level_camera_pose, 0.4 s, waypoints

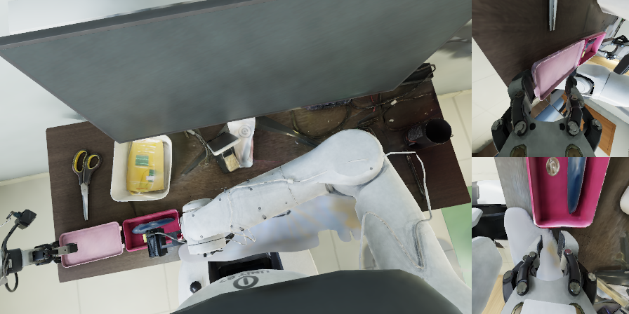R -124 873 -32, -25 97 -6, -23 0 97, 29. L -457 863 -88, 70 70 15, 68 -71 17, 60. Camera 902, 0 98 19, 100 0 0
R469718242475597494477500597029 L386716228570570515568429517060

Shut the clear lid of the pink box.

L388702228566576501574435517060
